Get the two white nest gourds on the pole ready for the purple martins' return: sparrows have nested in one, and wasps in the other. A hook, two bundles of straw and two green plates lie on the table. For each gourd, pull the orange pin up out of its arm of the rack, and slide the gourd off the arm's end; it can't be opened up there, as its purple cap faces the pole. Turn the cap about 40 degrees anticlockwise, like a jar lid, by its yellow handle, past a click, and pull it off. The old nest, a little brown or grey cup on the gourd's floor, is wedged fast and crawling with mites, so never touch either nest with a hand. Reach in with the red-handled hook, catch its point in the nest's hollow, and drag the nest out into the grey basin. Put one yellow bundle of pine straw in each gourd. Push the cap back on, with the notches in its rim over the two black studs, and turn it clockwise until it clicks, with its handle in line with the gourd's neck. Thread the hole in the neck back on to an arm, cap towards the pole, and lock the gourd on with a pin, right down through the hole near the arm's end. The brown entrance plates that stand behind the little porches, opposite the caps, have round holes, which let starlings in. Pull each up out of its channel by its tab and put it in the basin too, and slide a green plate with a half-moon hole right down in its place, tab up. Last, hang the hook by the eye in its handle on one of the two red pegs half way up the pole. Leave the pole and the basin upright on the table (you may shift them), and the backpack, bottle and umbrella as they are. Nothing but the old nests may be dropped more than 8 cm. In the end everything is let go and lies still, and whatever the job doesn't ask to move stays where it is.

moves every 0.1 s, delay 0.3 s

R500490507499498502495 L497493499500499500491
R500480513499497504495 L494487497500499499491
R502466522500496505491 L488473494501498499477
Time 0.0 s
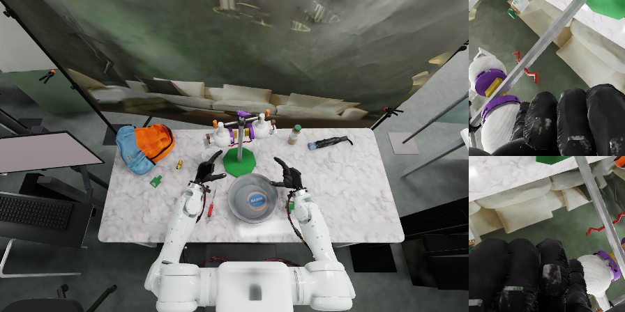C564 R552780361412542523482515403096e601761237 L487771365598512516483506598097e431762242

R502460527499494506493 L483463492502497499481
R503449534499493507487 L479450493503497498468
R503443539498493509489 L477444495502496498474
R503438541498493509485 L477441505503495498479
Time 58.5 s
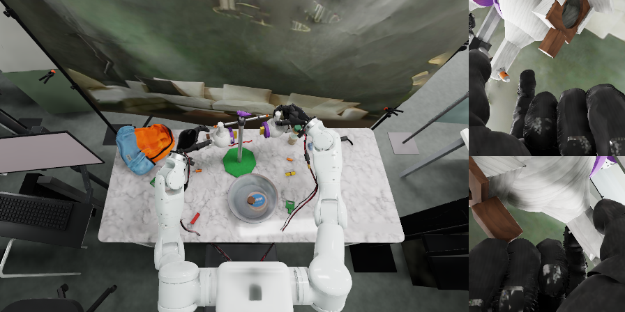C564 R546724406408532478524501403020e594731299 L472722383594525523477498597038e436759265

R496499499 L511503506
L506502503
hold
L498499501
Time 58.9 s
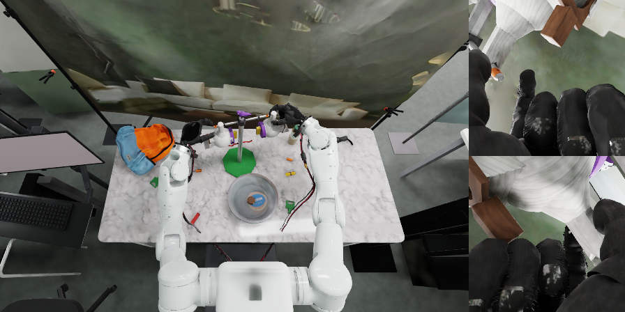C564 R542724406408532477525501403020e592731300 L476720389593527523476499597038e437756272

L498499501
L498499501
hold
R495498499501500501490
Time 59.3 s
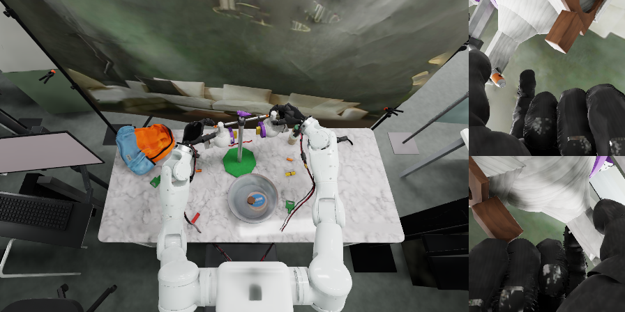C564 R542724406408532477525501403020e592731300 L478721389593527523476499597039e438756272

R491497498502500502490
R490499497
R492501497
R494500498
R494500498
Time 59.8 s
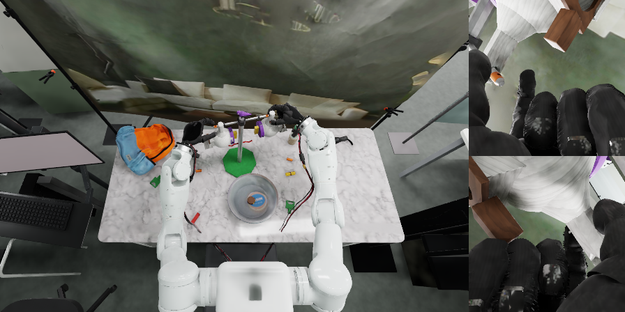C564 R540723406408531477525503403020e592732299 L477721389593527524476499597039e438756272

R496500499
R497500499
hold
hold
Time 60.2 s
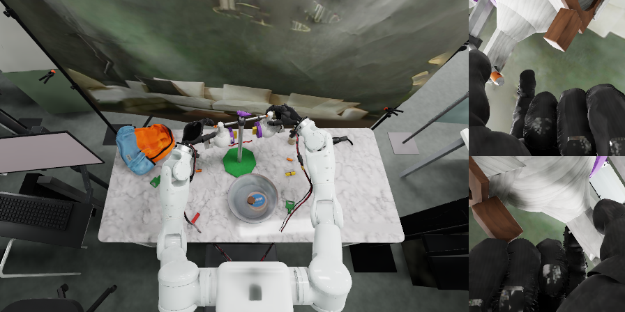C564 R538723405407531478524503403020e591733299 L477721389593527524476499597039e438756272

R496500499
R493500498
R494500498
R495500499
R494500499
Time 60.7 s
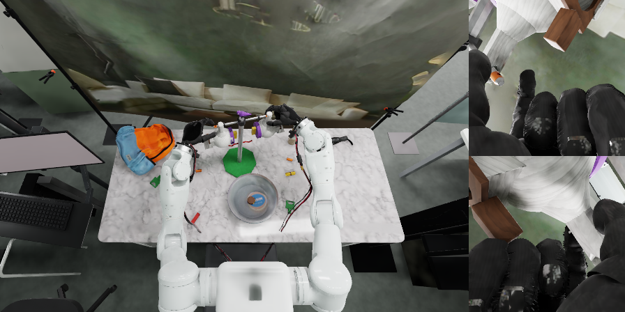C564 R537723405408531478524503403020e591734299 L477721389593527524476499597039e438756272

R494500498
R493500498
R493500498
R494500498
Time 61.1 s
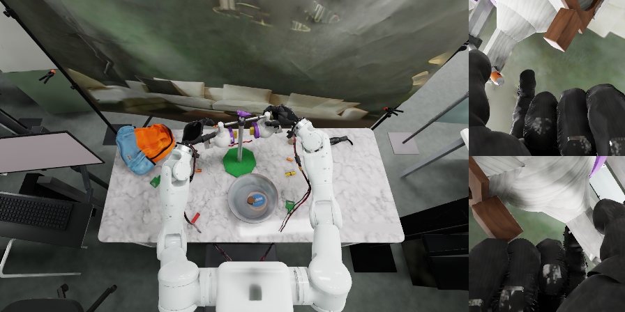C564 R535723404408531478524503403020e590734298 L477721389593527524476499597039e438756272

R494500498
R493500498
R494500498
R494500498
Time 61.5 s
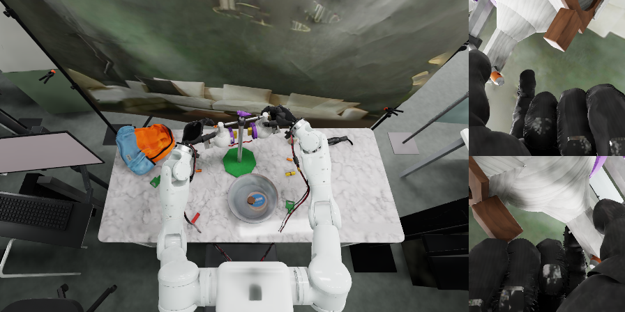C564 R533723404408531478524503403020e590735298 L477721389593527524476499597039e438756272

R493500498
R494500498
R497500499
hold
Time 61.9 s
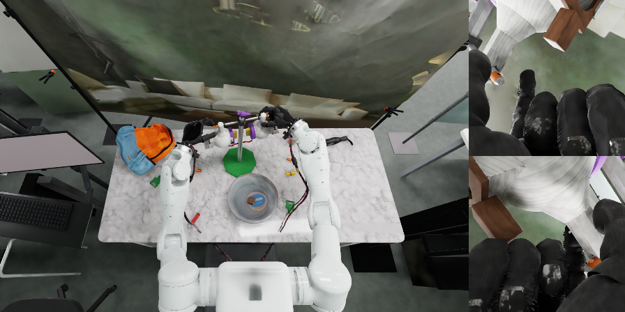C564 R530723403408531478524503403020e589736298 L477721389593527524476499597039e438756272

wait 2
L505503502499499500500
L511505503
L518508503
L521509504
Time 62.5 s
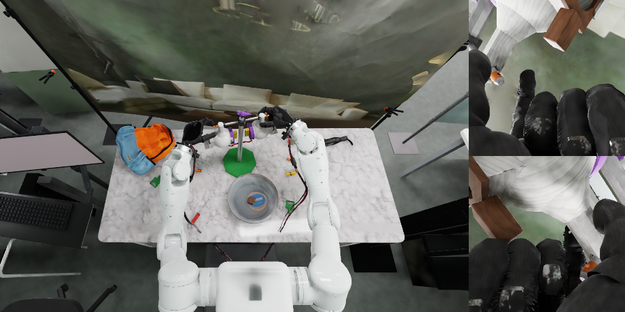C564 R529723403408531478524503403020e589736298 L477721390593527525474500597039e439756272

L518508504
L514505502
L507503501500501500460
L504502500500501500460
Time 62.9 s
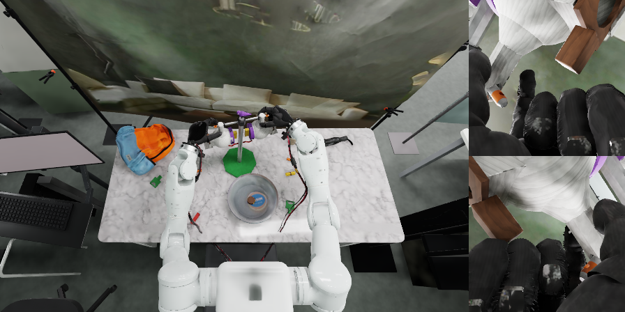C564 R529723403408531478524503403020e589736298 L484724391593526525474500597039e441757273

L501501500499500501482
L501501499499500501482
L501501499500500501482
hold
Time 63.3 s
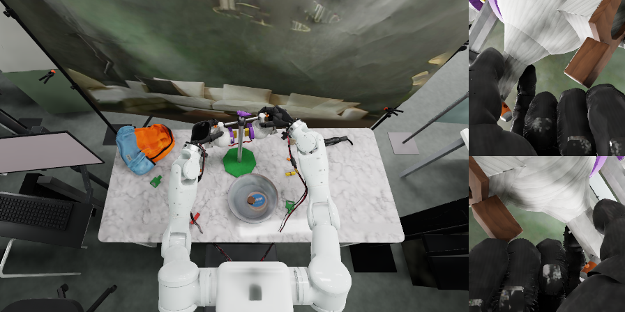C564 R529723403408531478524503403020e589736298 L485724392593526524475500597021e442757274

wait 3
R500501500501500501526 L495500498
R500501500501500501526 L489499497
R500501500500500500517 L478500495
R501502501 L470500493
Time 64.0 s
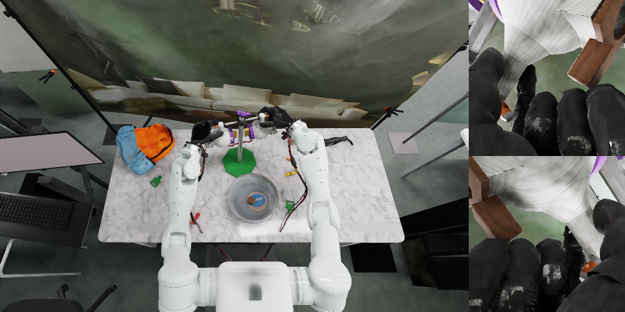C564 R529723403407531478524503403021e589736298 L485724392593527525474500597021e442757273

R509498502 L468500493
R516494504 L469500493
R527486506 L479500489500501499490
R534481506 L489499485500502499490
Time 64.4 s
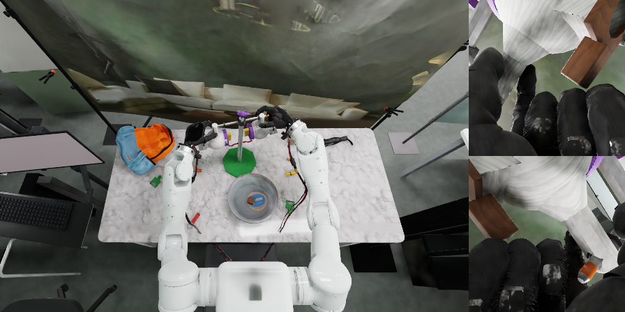C564 R529723403407530477525504403040e589736298 L477724389593527524475500597022e438757271

R529472500500503502496 L507500476500505500490
R519466493499504504500 L519500470501508500490
R509472485500504504500 L533501461501511500490
R505481481500504503500 L541503456500512500490
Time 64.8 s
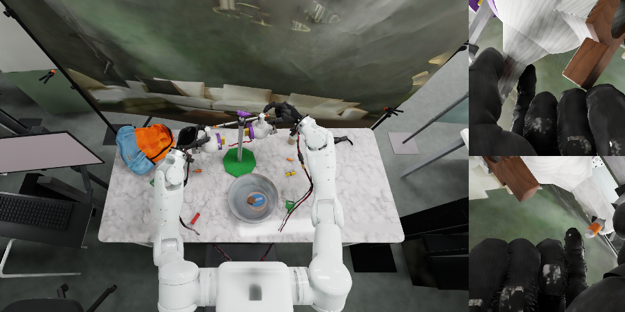C564 R539716404407530478524503403040e592733299 L472725384594527521478501598022e435758266

R501499472500505504495 L544503456500512499490
R498510465500506505495 L542502459500511499490
R494528455499506506500 L534502466500509499490
R491537448499507507500 L527501473500508499490
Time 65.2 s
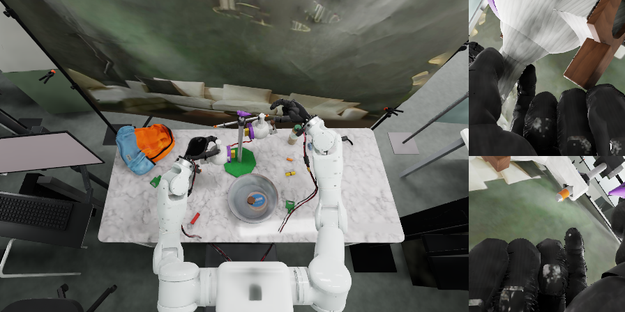C564 R543706397404523485516504401035e596739291 L488726366596527504495501600022e435761258

R489546446498507507500 L519500481500506499490
R488548446498507507500 L515499486500504499490
R488548447498507507500 L508499493
R488547448498506507500 L502498497e497499500
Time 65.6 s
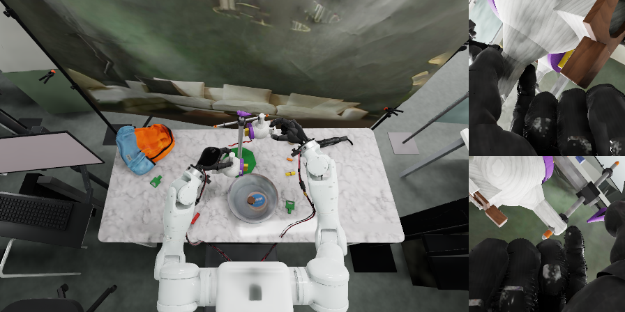C564 R541717381401514494507504400033e598753273 L498727356596527494505501600022e437763254

R487541456498505506500 L500498500e496498500
R487535463497504505500
R484524474498503503500
R482516483499502502500 L499498500
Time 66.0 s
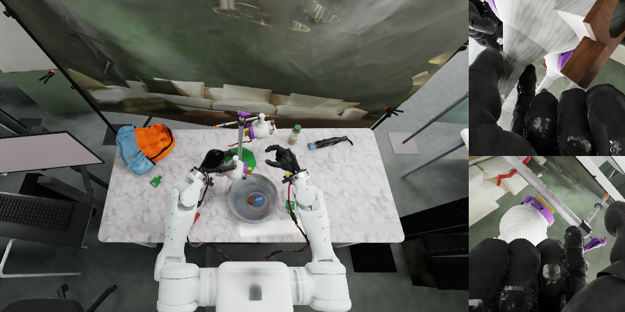C564 R536735361400504504496502400033e594763246 L502727353596526492508502600022e437763253

R482506492
R483502498
R490500500
R496500500
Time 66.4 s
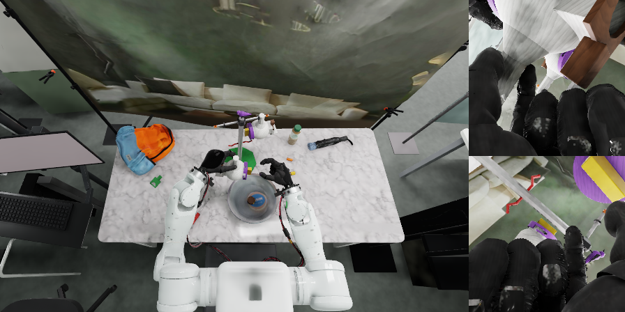C564 R531743352400501508492500400033e590765234 L502727353596526491508502600022e436763252

hold
hold
R494502499498500501500
R487502498496500502500
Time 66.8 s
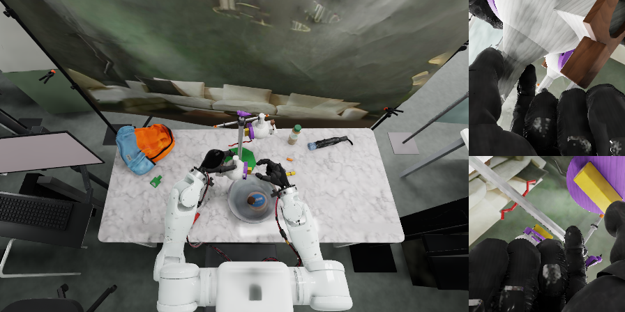C564 R527743351400500508492500400033e588765234 L502727353596526492508501600022e436763252

R480501497497500502500
R477499498
R481499499
R486499500
R493501501499499500469
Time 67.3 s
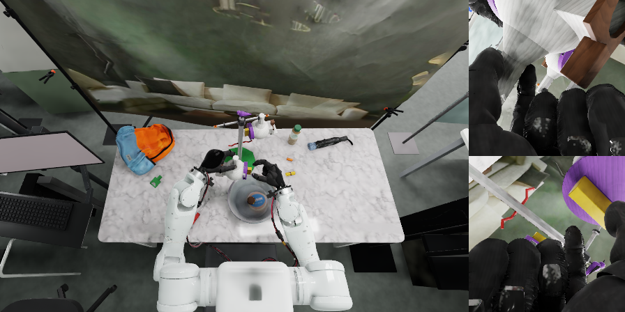C564 R522744351400499509491496400033e586766234 L502727353596526492508501600022e436763252

R497500500499499500469
R500501500500500500494
R500501500500500500494
R500501500500500500494
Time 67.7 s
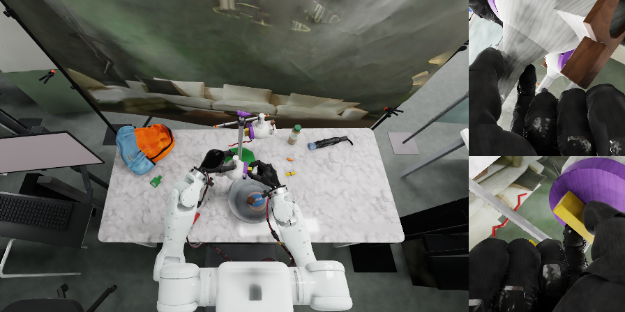C564 R517744351400498508492496400010e583767235 L502727353596526492508501600022e436763252

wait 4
R500500500505500499494
R500500499510500499494
R499501498520501498494
R499502498528501497494
R499504498530500497494
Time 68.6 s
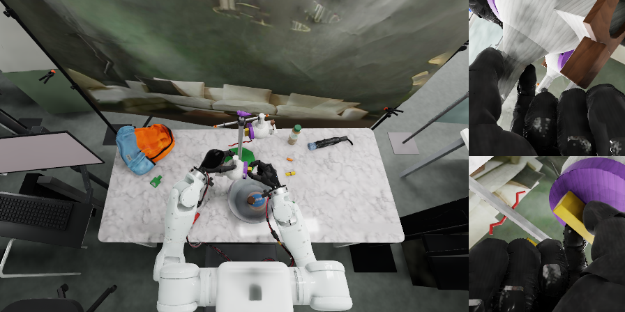C564 R517743351400498508492501400010e583767236 L502727353596526492508501600022e436763252

R499503499531500497494
R499503500526500498494
R499503501521500498494
R499502501515500498494
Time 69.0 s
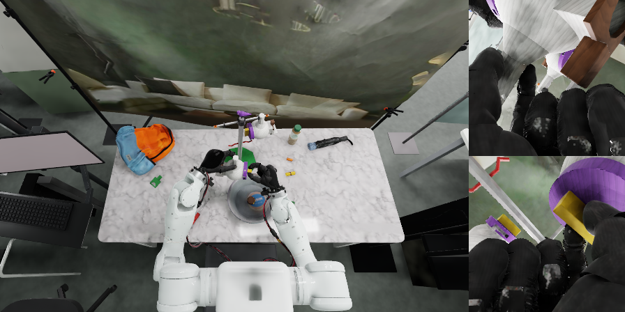C564 R517743349400498509492548413010e583767240 L502727353596526492508501600022e436763252

R499501502510499499494
R499500501505500500494
hold
R504500500
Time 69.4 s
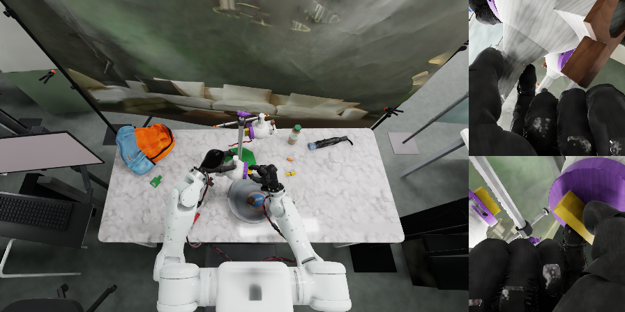C564 R517744349400498508493567426010e583767247 L502727353596526492508501600022e436763252

R510501499
R513501499
R514500500
R508499500
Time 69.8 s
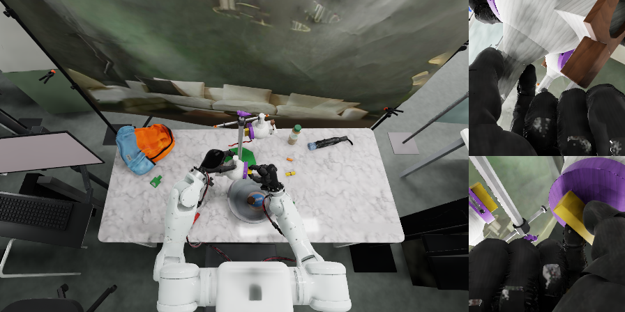C564 R518744349400498508493568427010e583767249 L502727353596526492508501600021e436763252

R503498499
R501497499
R501498500
R501498500
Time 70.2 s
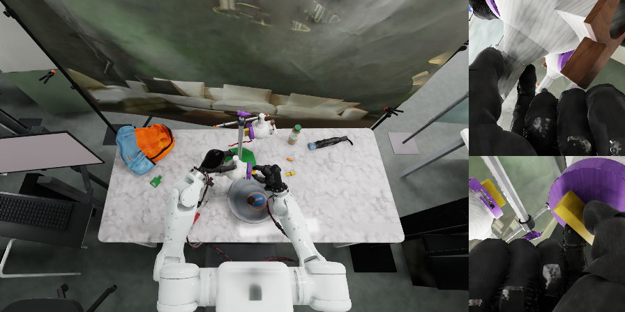C564 R522744349400498508492568427010e585766248 L502727353596526492508501600021e436763252

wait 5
R506500499
R513500499
R516507503498501496494
R515514507496502492494
R517526515493505483494
